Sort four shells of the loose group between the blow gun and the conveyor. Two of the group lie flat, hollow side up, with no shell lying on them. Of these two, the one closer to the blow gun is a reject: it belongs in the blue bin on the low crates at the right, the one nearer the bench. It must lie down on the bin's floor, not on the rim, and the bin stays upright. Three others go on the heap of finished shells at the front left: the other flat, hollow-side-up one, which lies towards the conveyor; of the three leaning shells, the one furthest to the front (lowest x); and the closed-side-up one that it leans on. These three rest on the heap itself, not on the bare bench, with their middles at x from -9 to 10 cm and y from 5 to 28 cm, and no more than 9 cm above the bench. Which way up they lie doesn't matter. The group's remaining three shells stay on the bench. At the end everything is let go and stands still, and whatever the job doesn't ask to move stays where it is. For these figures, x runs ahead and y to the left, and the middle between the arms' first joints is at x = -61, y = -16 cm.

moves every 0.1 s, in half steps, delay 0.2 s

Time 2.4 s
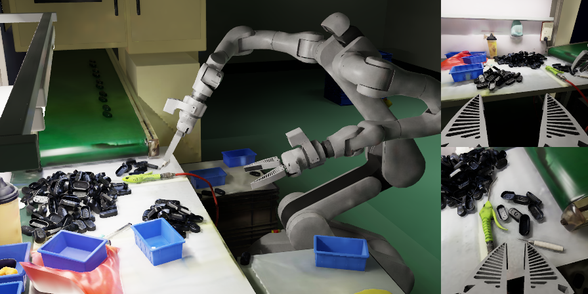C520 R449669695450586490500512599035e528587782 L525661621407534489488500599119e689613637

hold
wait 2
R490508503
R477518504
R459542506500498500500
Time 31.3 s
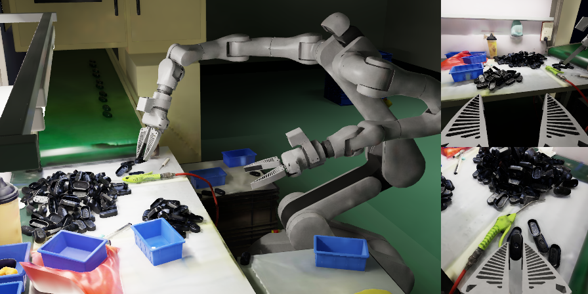C520 R433671688470587460420500560025e523593766 L525661621407534489488500599119e689613637

hold
R505496486
R511496473
R523496450498498502500
R531498435
R546502408498494500500
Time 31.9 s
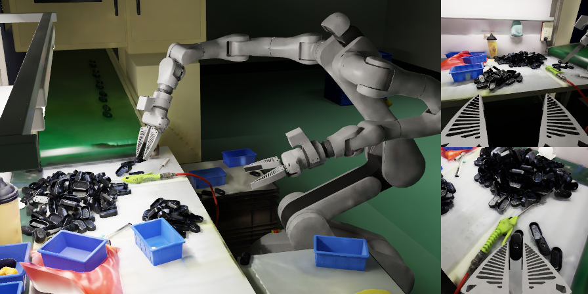C520 R435669681468586459420499560025e522594763 L525661621407534489488500599119e689613637

R554500387498494502500
R560498372496494502500
R564500370496494502500
R564500368496494502500
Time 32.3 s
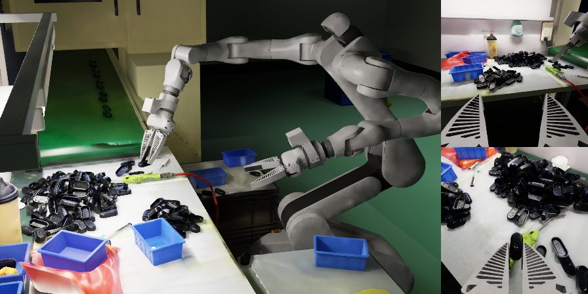C520 R443667662468584457419499559025e522595756 L525661621407534489488500599119e689613637

R564500368496494502500
R562496368496494502500
R561494364494494501500
R559492363494494501500
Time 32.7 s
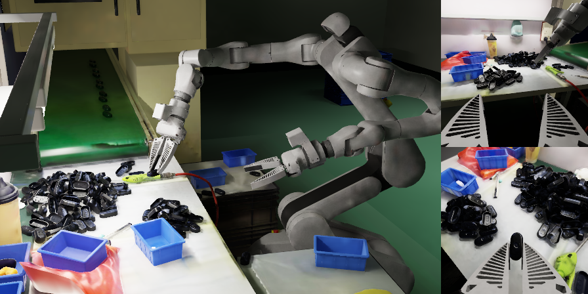C520 R455665634467582453417499556025e523598739 L525661621407534489488500599119e689613637

R558494367494496501500
R550506389
R542520408496496502500
R526532444
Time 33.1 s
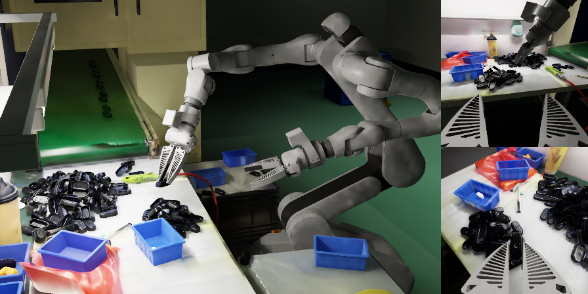C520 R464664613468580450416500554025e527599726 L525661621407534489488500599119e689613637

R517538470e521524470
R507532487e516520482
R513526489
R506514497
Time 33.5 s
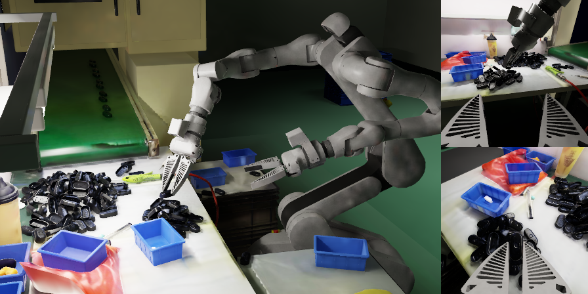C520 R467669605467580449415499553025e531601718 L525661621407534489488500599119e689613637

R502510498
R502508500500500500514
R502508500500500500512
R500508500500500500507
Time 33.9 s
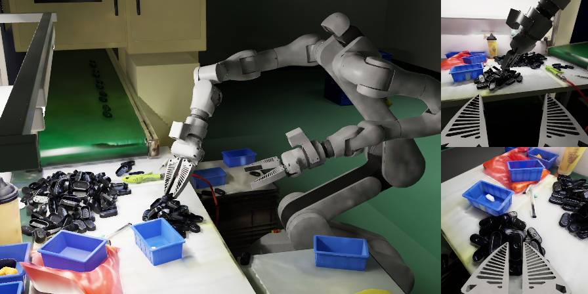C520 R467669604468580449415500553029e532602717 L525661621407534489488500599119e689613637

R500506500
R500506500
R500506500
R500506500
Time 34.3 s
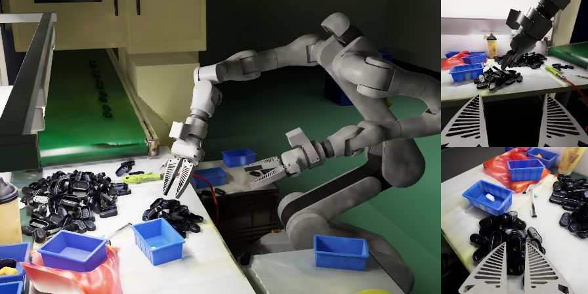C520 R467669604468580449415500553035e532602717 L525661621407534489488500599119e689613637

R500506500
R500506500
R500506500
R500506500
R500504500
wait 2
R502492500
R502480500
R497466508500502500500
R492452515500504500500
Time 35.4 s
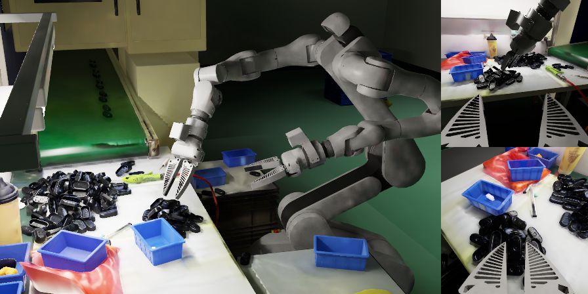C520 R468669605468580449415500553035e531601718 L525661621407534489488500599119e689613637

R483466543502508498479
R475484564504512498479
R462500595504518498490
R460510612504520496500
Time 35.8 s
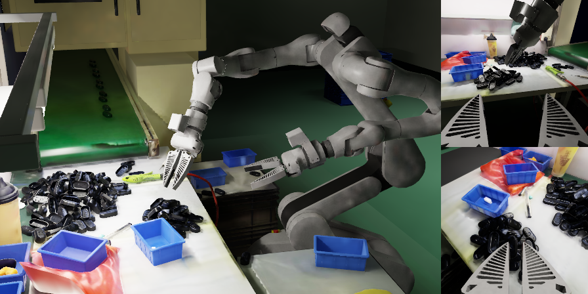C520 R464663614465580452419499559012e529601724 L525661621407534489488500599119e689613637

R454516630505524494500
R454514634505524494500
R452514636504524496500
R452512636504526496500
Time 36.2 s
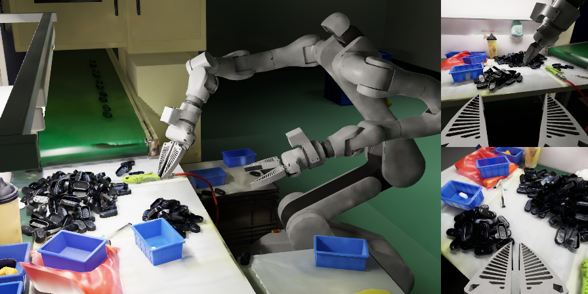C520 R455665638460583461430500571013e526606737 L525661621407534489488500599119e689613637

R452512636505526494500
R452512634503526494500e494494578
R452510630502524496500e496488580
R444500631504524498500
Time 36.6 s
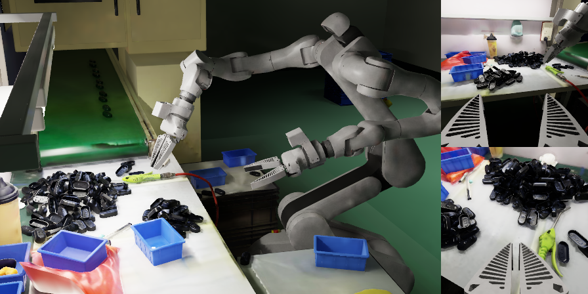C520 R447668660458585469441501581013e525608749 L525661621407534489488500599119e689613637

R455496606502520498500
R467498583502516498500
R476496558500512498500e498478534
R482496542500510498500e497474530
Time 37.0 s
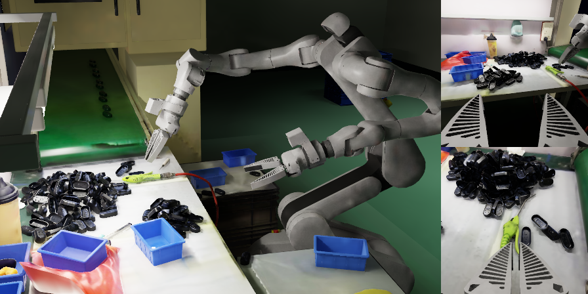C520 R439669681455586477453499588013e525606760 L525661621407534489488500599119e689613637

R481486524
R489486507
R498492500
R500494498
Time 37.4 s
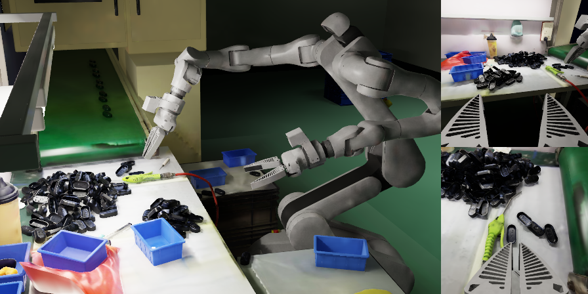C520 R437670687455587479457499590013e524604763 L525661621407534489488500599119e689613637

R500494498
R498494498
R498494498
R498494500
R498494498
R498496498
R500496498
R500494500
R500494500
R489504493
R479512488
R462532480
R450544475
R466544478
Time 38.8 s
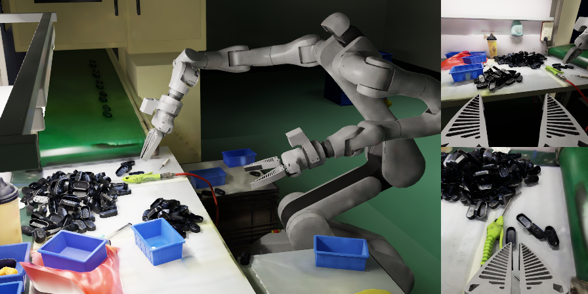C520 R432673686455587479457500590013e524604760 L525661621407534489488500599119e689613637

R484536484
R491524491
R498518496
R500508498
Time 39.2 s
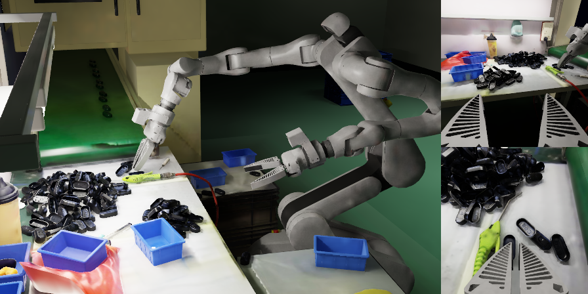C520 R427681683455587479457500590013e524605753 L525661621407534489488500599119e689613637

R500504498
hold
hold
hold
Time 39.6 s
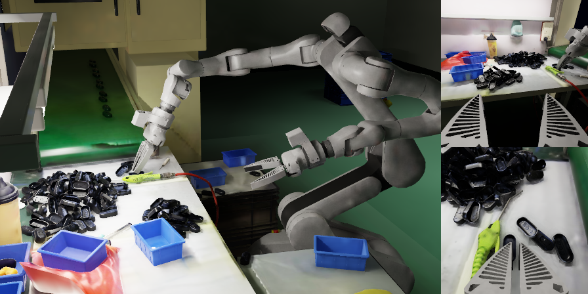C520 R427682682455587479457500590013e524605752 L525661621407534489488500599119e689613637

hold
R500500500500500500487
R500500500500500500487
hold
hold
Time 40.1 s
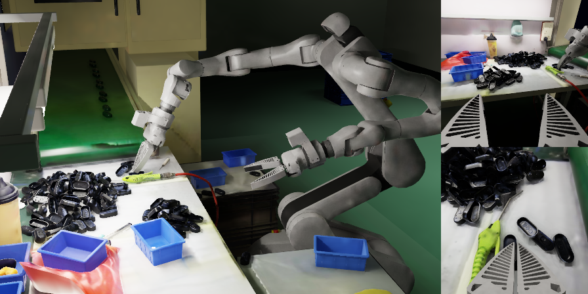C520 R427682682455587479457500590001e524605753 L525661621407534489488500599119e689613637

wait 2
R500488500
R500474500
R507448507
R513426513
R512438519
R512458521
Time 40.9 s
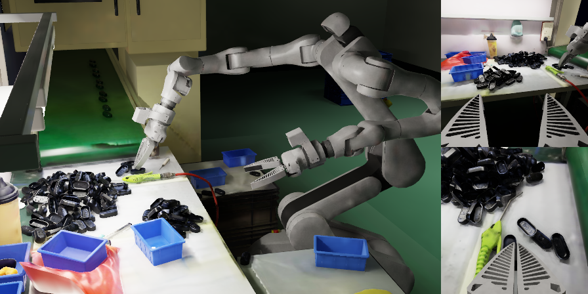C520 R429675684456587479457500590001e523604754 L525661621407534489488500599119e689613637

R509476513
R502486504
R500490500
R500490498
